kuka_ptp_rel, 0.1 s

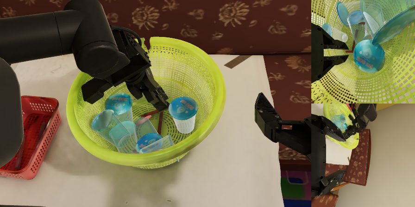R joints 30 -10 -53 -161 -37 58 31, 370 -334 285, 93 25 -28, 26 -96 1, 108. L joints -86 5 -99 -68 -108 -55 8, 524 -83 46, 21 -31 -93, 93 35 9, 23. Camera 3 -193 698, 61 16 -77, 10 -99 -12

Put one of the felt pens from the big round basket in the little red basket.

L: PTP_REL {A1 0.43, A2 -0.52, A3 -0.33, A4 0.92, A5 -0.47, A6 0.58, A7 0.34}
L: GRIP(24.0)
